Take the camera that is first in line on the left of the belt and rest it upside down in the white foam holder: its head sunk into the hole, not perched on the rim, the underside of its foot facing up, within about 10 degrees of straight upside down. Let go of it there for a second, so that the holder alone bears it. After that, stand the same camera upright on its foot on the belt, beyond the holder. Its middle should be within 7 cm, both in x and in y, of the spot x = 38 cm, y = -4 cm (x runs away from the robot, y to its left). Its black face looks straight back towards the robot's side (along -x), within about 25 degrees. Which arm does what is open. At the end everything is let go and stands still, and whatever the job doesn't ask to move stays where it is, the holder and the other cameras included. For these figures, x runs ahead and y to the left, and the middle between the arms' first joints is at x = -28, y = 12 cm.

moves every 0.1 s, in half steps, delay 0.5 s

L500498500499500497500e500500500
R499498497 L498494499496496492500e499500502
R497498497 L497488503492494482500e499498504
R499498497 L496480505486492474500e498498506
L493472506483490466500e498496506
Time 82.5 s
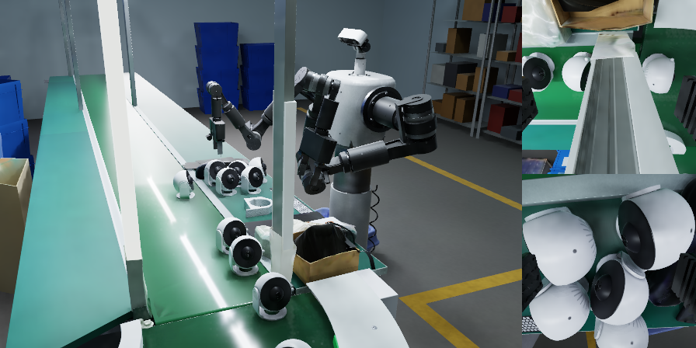C520 R447669793500600500468500595080e489664824 L534632599473596491536502407080e540634648

L493464508476486461500e497496508
L493454512466482458500e498498510
L491444518459480455500e498498510
L489436524453476455500e497496508
L487430529447476459500e497496508
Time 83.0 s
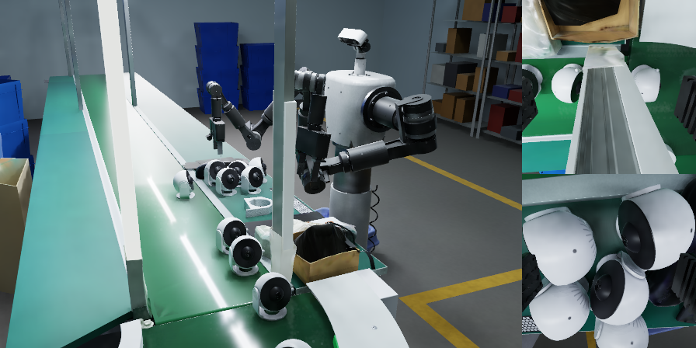C520 R447669793500600500468500595080e489664824 L534629600494598482541486410080e540634649

L485426535442476462500e497498508
L483426541438476465500e497498508
L479432546439478469500e498498506
L478440549441480474500e499498504
L480450548448484479500e499498504
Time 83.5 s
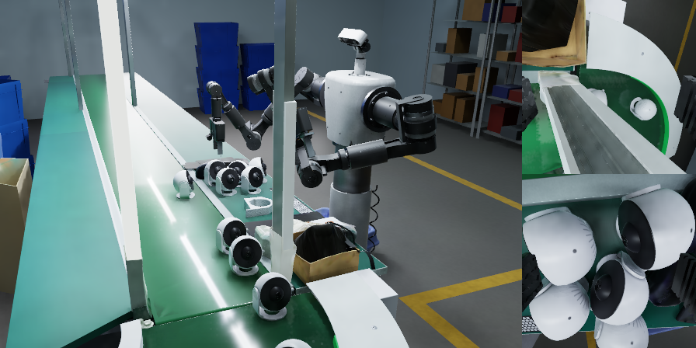C520 R447669793500600500468500595080e489664824 L532612607542574448542433439080e540634651

L483460541457488484500e499498502
L486470531468492488500e499498502
L491482518481496493500e500498500
L496492505492498499500e500498500
hold
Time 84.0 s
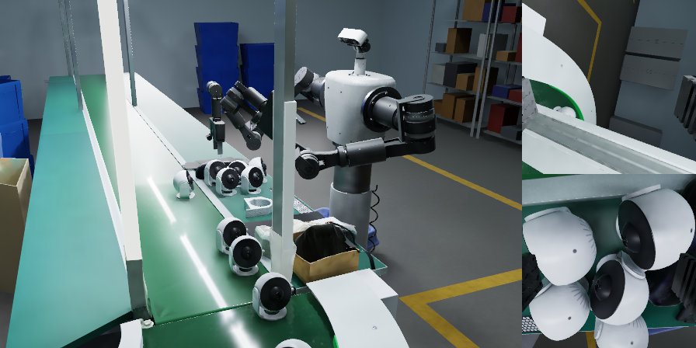C520 R447669793500600500468500595080e489664824 L527598619566531432529405486080e539633652

hold
hold
hold
L499500497501500498500e500500500
L494504493505498491500e500498500
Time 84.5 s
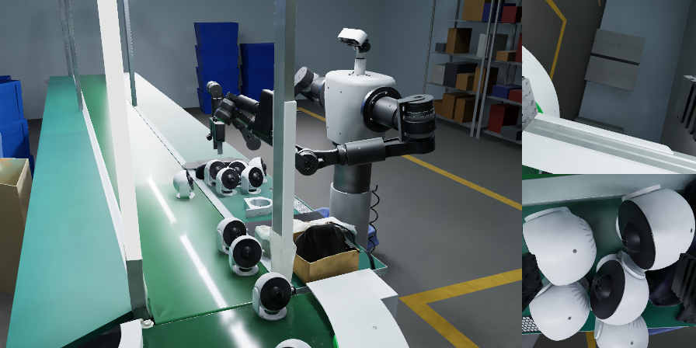C520 R447669793500600500468500595080e489664824 L525594624570515431524403503080e539633653

L488506487512496485500e499496502
L482510480517496476500e497492501
L475516476521494467500e498490499
L469522474525494460500e498488499
L464528470531496456500e496484501
L460534469535496451500e496482499
L456542469539498446500e494480498
L453552470541502440500e495480496
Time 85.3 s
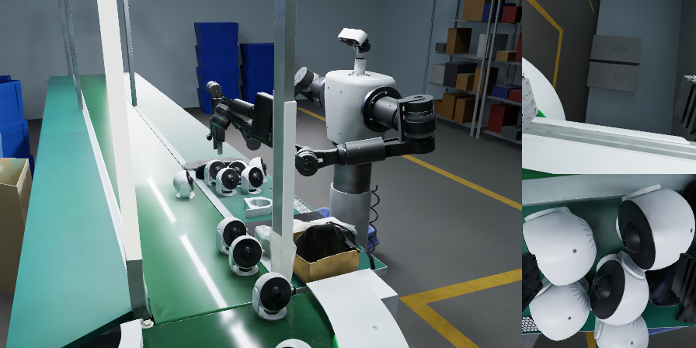C520 R447669793500600500468500595080e489664824 L522596620575510435507401492080e538631653

L451560476543506439500e497482497
L450568484546510438500e495478496
L451572493549514437500e496478494
L452580504550518438500e496478492
L453584517550524439500e495478492
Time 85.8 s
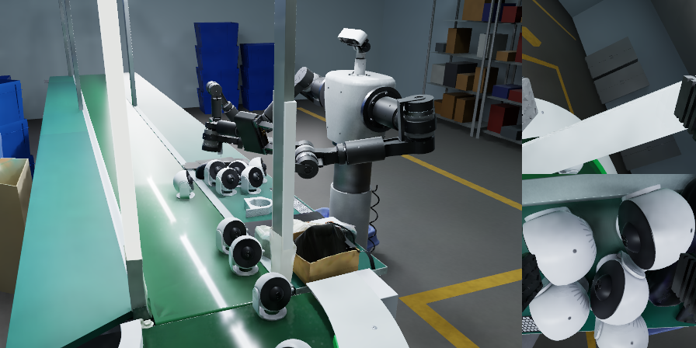C520 R447669793500600500468500595080e489664824 L511605612578495437463415461080e537627652

L455578530547528441500e496480492
L459576542548532443500e496482492
L465568555545534448500e496482488
L471562562544536454500e496484488
L475550570540538459500e497484486
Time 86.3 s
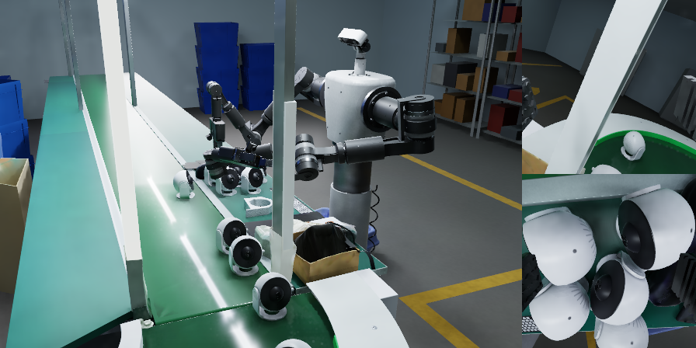C520 R447669793500600500468500595080e489664824 L499624612561485423422471444080e536622651

L480542573539540463500e496486488
L483530575535538468500e498488489
L488520572530536475500e497490490
L492514567527532480500e499490491
L496508558523528483500e499492491
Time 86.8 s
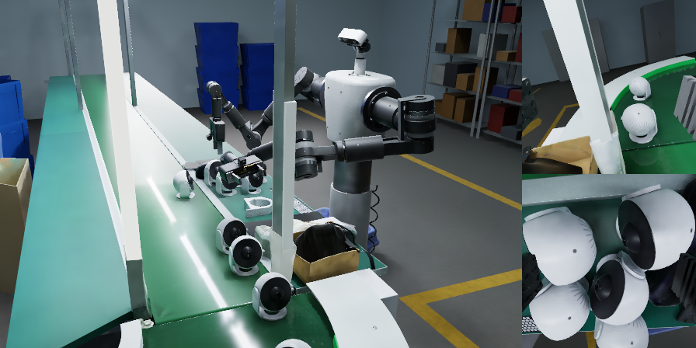C520 R447669793500600500468500595080e489664824 L489642628526501403409534476080e535617648

L498502546517524487500e499494491
L498498533514518492500e498496493
L499498519508510496500e499498496
L499500508e500500500
hold
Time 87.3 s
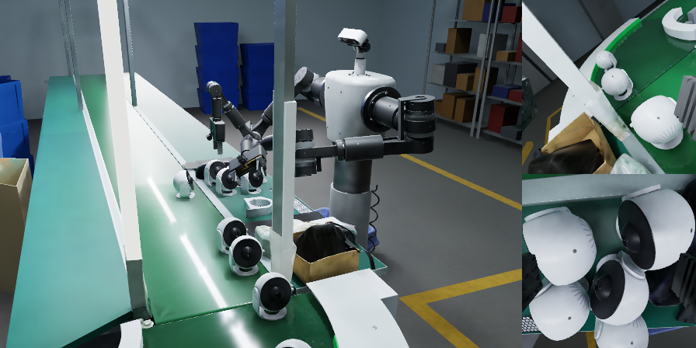C520 R447669793500600500468500595080e489664824 L487646643502521402416553510080e535615646

hold
hold
hold
L496516499508502496500e501506492
L484556490526508486500e503520469
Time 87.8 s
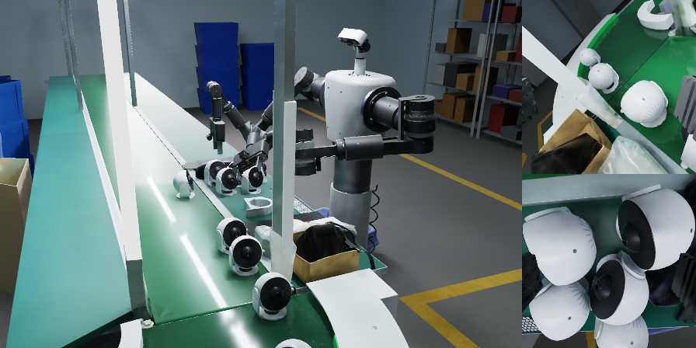C520 R447669793500600500468500595080e489664824 L487646648494527404419555521080e535615643

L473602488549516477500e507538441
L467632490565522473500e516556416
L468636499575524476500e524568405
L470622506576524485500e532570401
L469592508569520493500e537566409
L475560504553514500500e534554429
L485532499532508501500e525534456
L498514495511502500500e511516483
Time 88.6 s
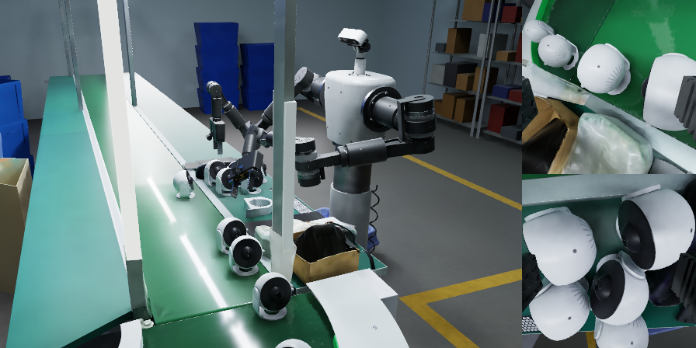C520 R447669793500600500468500595080e489664824 L478674649486574434438546564080e538624629

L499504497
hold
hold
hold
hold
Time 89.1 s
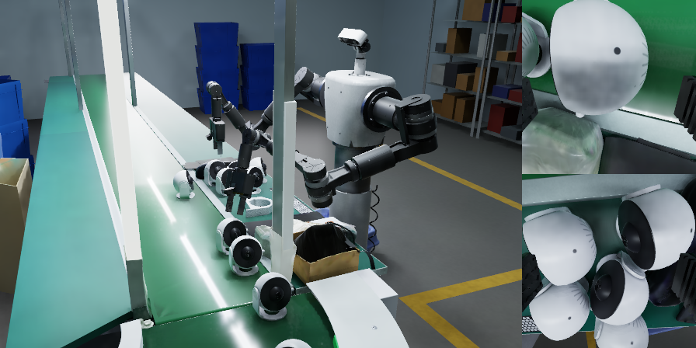C520 R447669793500600500468500595080e489664824 L473685649482591462446523581080e544634615

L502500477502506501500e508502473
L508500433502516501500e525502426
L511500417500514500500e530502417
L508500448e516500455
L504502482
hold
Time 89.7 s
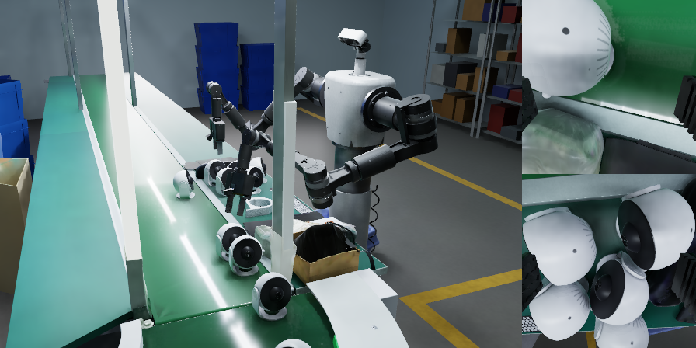C520 R447669793500600500468500595080e489664824 L473685649481591464448522583080e545635613

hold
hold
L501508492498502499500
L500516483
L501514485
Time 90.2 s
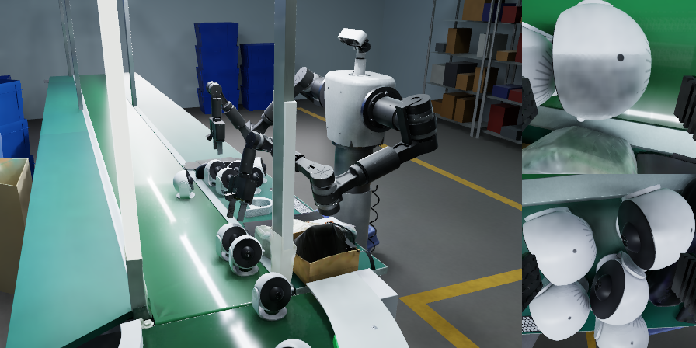C520 R447669793500600500468500595080e489664824 L475685638479591464453522585080e549635603

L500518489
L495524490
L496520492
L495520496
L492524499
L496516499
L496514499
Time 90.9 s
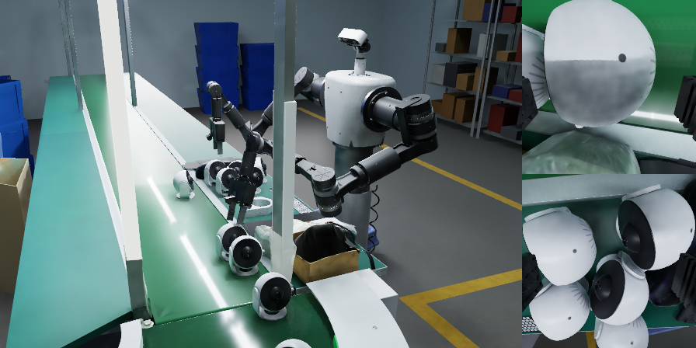C520 R447669793500600500468500595080e489664824 L474689636478591465454522586080e550637602

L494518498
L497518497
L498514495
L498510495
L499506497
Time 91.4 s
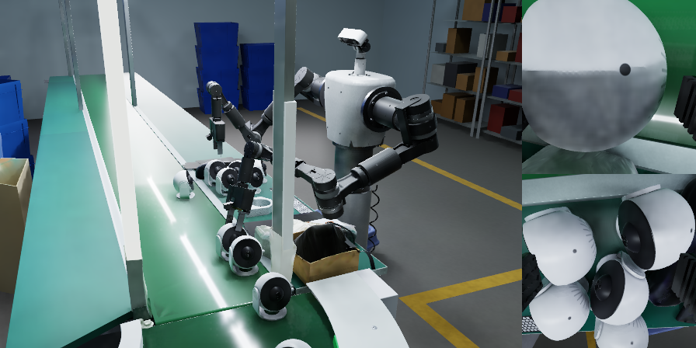C520 R447669793500600500468500595080e489664824 L473693635479591465454522586080e551638602

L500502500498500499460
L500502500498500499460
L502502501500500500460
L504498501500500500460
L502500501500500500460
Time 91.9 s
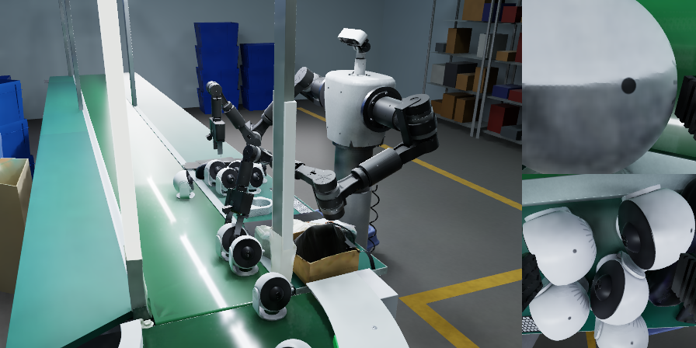C520 R447669793500600500468500595080e489664824 L472696634478591464453523586081e551639602

L500492500
L500484500
L499476502
L499472502
L498470499
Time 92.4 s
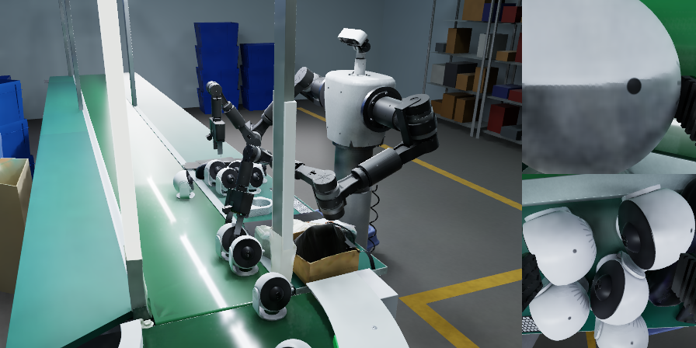C520 R447669793500600500468500595080e489664824 L472696633479591464453523585078e551639602

L498470499
L498474499
L498486499
L499496502
hold
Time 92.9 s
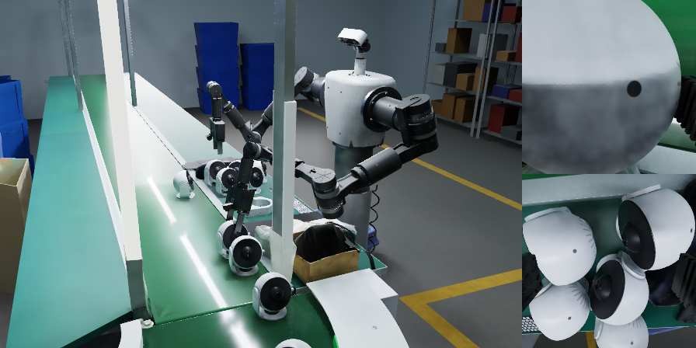C520 R447669793500600500468500595080e489664824 L473692633480591464453524585077e550638602

hold
L496492518508506501490e501500496
L491472567530520505490e507500488
L486430627555538514490e511502476
L488370666571552526490e516504468
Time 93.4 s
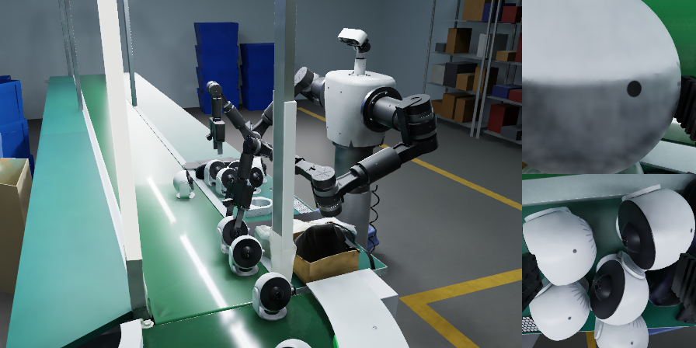C520 R447669793500600500468500595080e489664824 L473688633479591464453524585077e550636601

L503310673578558537490e519506464
L524266651576558547490e522506463
L542254613567550550490e521508467
L550288567550538544490e518506475
L539364533530522530490e511504483
L516446508512508513490e505502491
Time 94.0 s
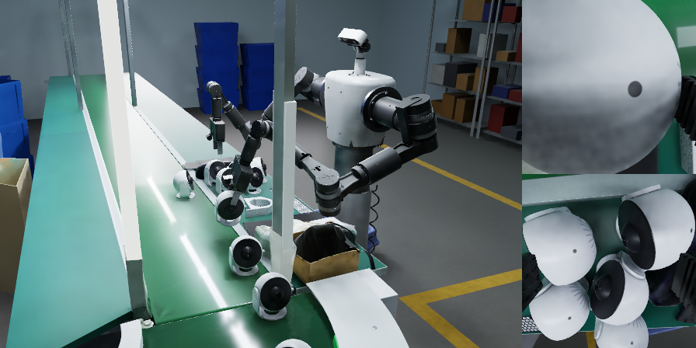C520 R447669793500600500468500595080e489664824 L471663669461589523491471595077e552637596

L504490499
hold
hold
hold
R498502493496498499500e499500496
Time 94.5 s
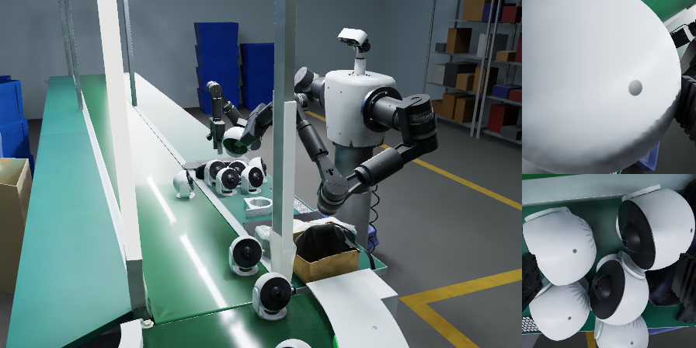C520 R447669793500600500468500595080e489664824 L479620686451557566531441575077e556638591

R496504475489490494500e499500485
R496506452480482486500e498496470
R498506423467474479500e498494454
R500500400455466477500e498492442
R503494380445460476500e500488430
R510482363435460474500e503484422
R516466351427460473500e505480417
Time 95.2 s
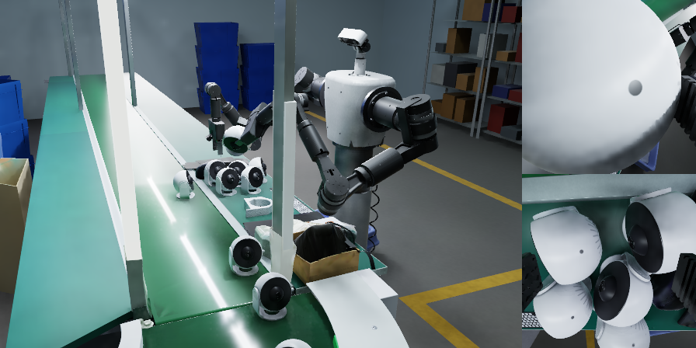C520 R447670788506600493461509592080e489664820 L479620686451557566531441574077e556638590

R522450346418462474500e506476413
R526432348413466477500e510474414
R528418355413470477500e512470415
R527408367415478477500e512468419
R524404383417484476500e517470425
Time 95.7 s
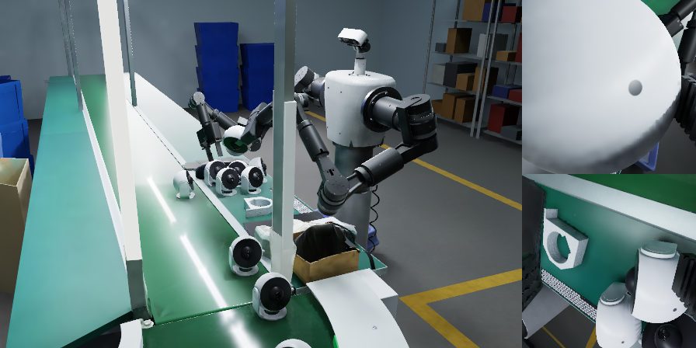C520 R448666753539575446441565547080e490660802 L479620686451557566531441574077e556638590

R520408403425490477500e516470433
R515416423435494479500e515472442
R512430438447496481500e513474452
R508448456463498484500e510480465
R504470476480500491500e508488479
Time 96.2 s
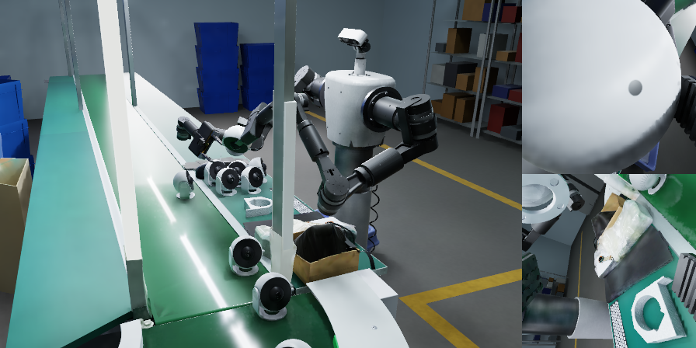C520 R453646721561516423451585478080e492654784 L479620686451557566531441574077e556638590

R502488490493500495500e503496492
R501496498
hold
hold
hold
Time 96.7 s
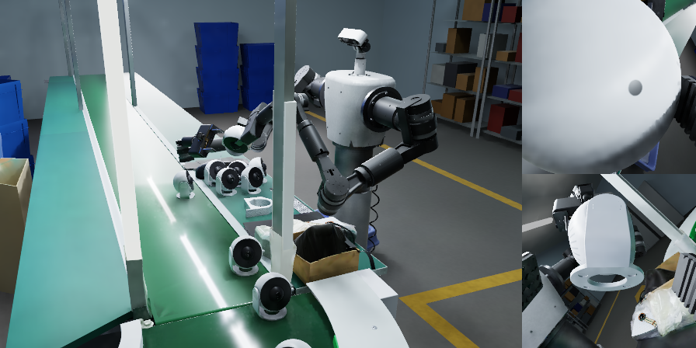C520 R456630707562474426464574443080e495649773 L479620686451557566531441574077e556638590

R517496476e519504483
R551484436500504500500e556514450
R562478429e568516442
R540488461e540508466
R512496490
hold
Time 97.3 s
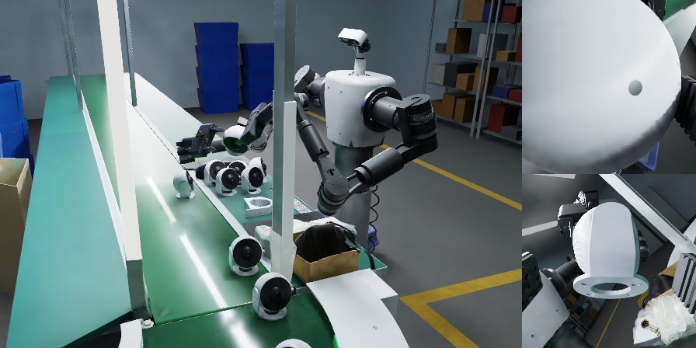C520 R456629706562473426463574443080e497649771 L479620686451557566531441574077e556638590

hold
hold
R500500500500502500460
R500500500500502500460
R500502500500500500460
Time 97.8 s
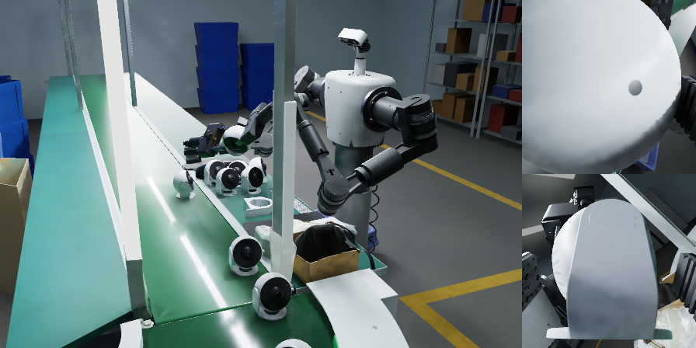C520 R465626696561473426463573443080e505650764 L479620686451557566531441574077e556638590

R500500500500500500460
R500500500500500500460
R500500500499500502460
R500500500500500500460
hold
hold
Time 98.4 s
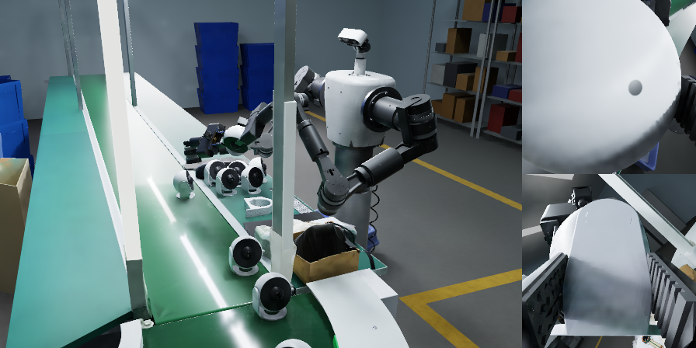C520 R465627696561473425463574444044e505651764 L479620686451557566532441574077e556638590

hold
hold
L500500500500500500514
hold
hold
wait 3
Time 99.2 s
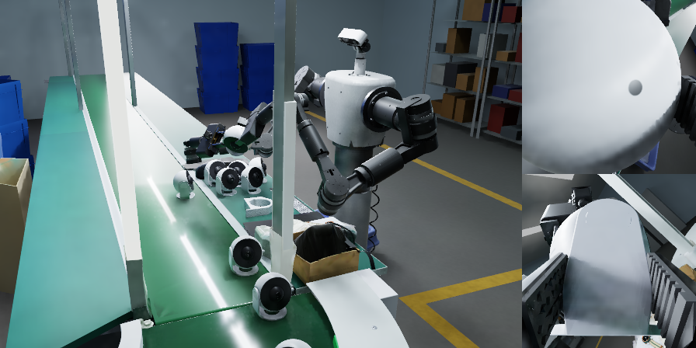C520 R465627696561473425463574444044e505651764 L479620686451557566532441574077e556638590

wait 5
L517478464e511490476
L557436395e534474429
L567426380e545468418
L534456431e525480454
L505488481
hold
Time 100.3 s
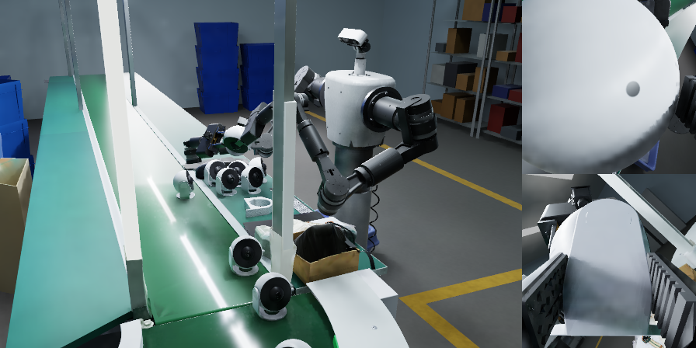C520 R465627696561474425463574444044e505651764 L481619684452557566531440574082e557637588

hold
hold
R503500497502498501490e500498500
R517502487510492502490e498496499
R538506478520484503490e496492501
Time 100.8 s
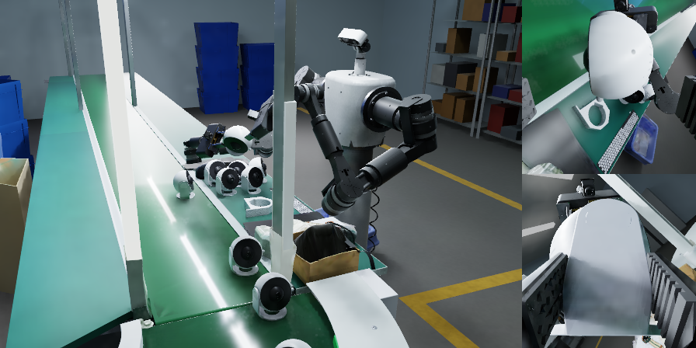C520 R465627696561474425463574444044e505650764 L489609667450557566531441574082e563633578

R555512471530476507490e492488499
R567520467540470508490e487484502
R577530469549468512490e485482501
R584544475558468515490e484480503
R582556485566470518490e484478503
R577570500573472520490e482476504
R565580515577476524490e478474507
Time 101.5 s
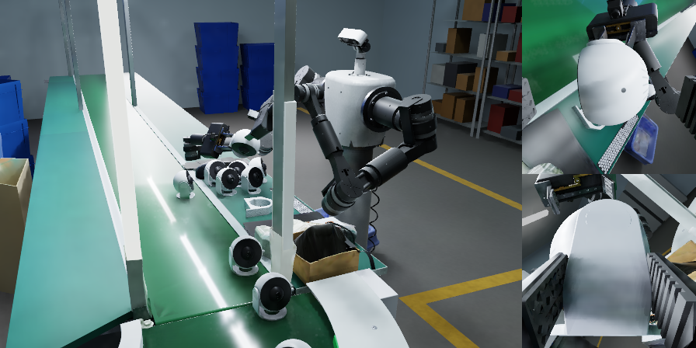C520 R475630690573491432469584455044e503648764 L489609667450557566531441574082e563633578

R551590529579482529490e478474509
R533592544581488536490e477474511
R515592557580494538490e477474511
R497586567577498541490e476474513
R481578574572502543490e476474513
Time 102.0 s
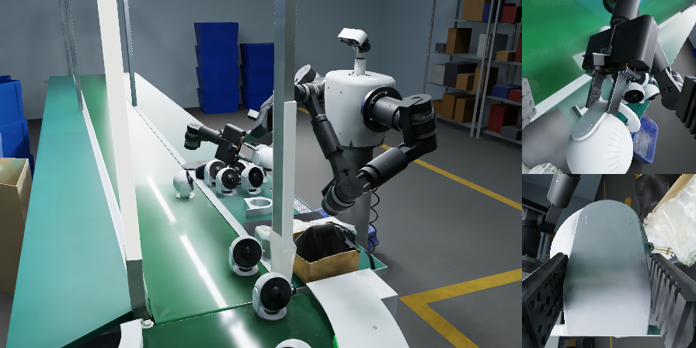C520 R496646688585537463462592504044e499643765 L489609667450557566531441574082e563633578

R470564576563504542490e478476513
R462552574556506540490e481478512
R461540567546508536490e483480511
R465530555538506531490e486484510
R472520543528504523490e489486507
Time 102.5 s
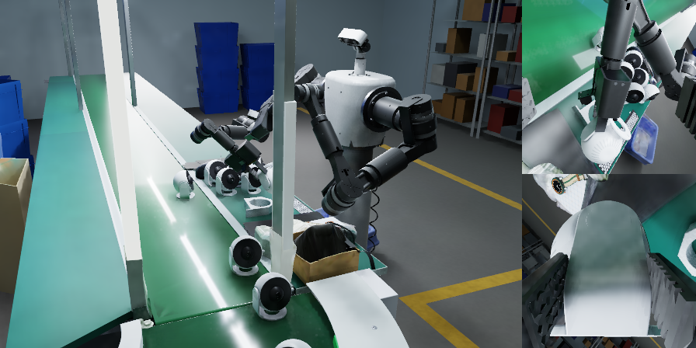C520 R499669703566574508436551557044e494637768 L489609667450557566531441574082e563633578

R483508524516504514490e494492504
R492502510507502505490e497496503
hold
hold
hold
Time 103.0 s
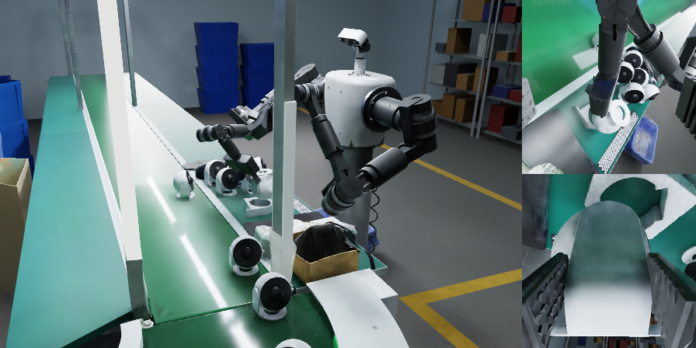C520 R491679719544582537431504572044e490633770 L489609667450557566531441574082e563633578

hold
R498508499497500501490
R496514499
R494516500
R496516501
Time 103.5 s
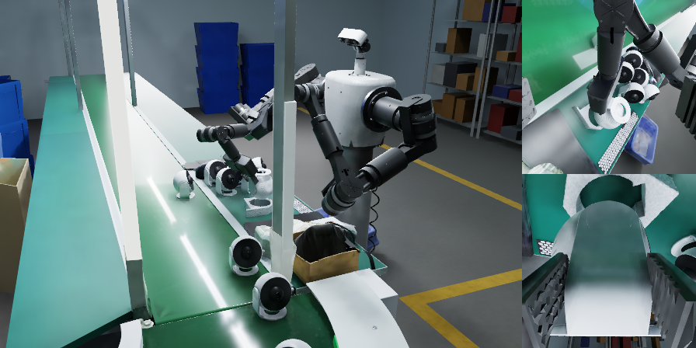C520 R490680720543582539432500573044e489632771 L489609667450557566531441574082e563633578

R496512499
R498512499
R500512500
R500510500
R500510500
R500510500
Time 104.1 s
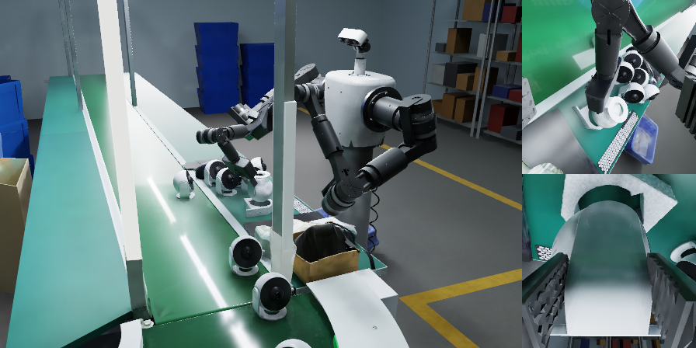C520 R488683720542582538432500574044e489633771 L489609667450557566531441574082e563633578

R501508503
R501508503
R500508500
R500506500
R500504500
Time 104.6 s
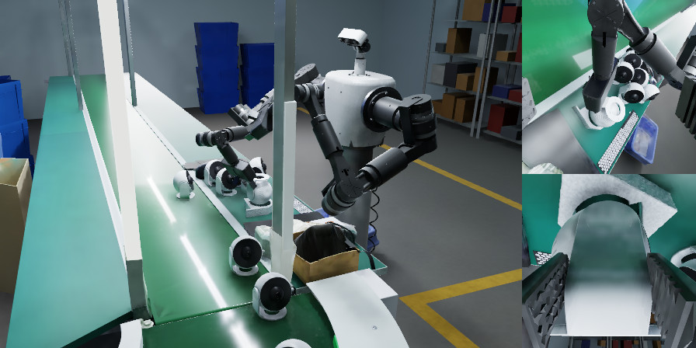C520 R488686720542582538433500574044e490633771 L489609667450557566531441574082e563633578

R500504500
R500506500
R500506500e493496506
R500506500e493496506
R497504501
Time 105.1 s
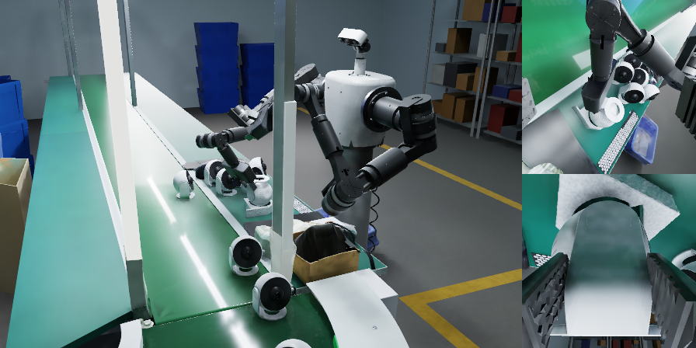C520 R488687720542582538433500574044e490634771 L489609667450557566531441574082e563633578

R499504502
hold
R500504500
R500504500
R500504500
